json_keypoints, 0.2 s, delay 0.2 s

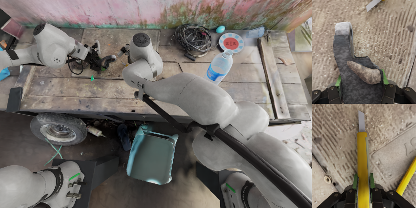R 630 137 17, 15 25 -96, 84 -55 -1, 22. L 669 367 18, 12 -36 -93, -95 -31 0, 66. Camera 213 -36 727, 28 4 -96, 6 -100 -3
{"right": {"points": [611.3, 106.4, 131.8, 611.9, 148.3, 17.4, 647.5, 125.1, 17.0]}, "left": {"points": [654.6, 409.6, 129.0, 628.4, 353.2, 17.8, 710.0, 380.2, 18.1]}}

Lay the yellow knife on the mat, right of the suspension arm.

{"right": {"points": [612.2, 106.6, 130.7, 603.2, 154.9, 16.4, 658.0, 119.0, 15.7]}, "left": {"points": [652.3, 410.4, 127.3, 613.7, 350.6, 16.0, 718.9, 385.0, 16.0]}}
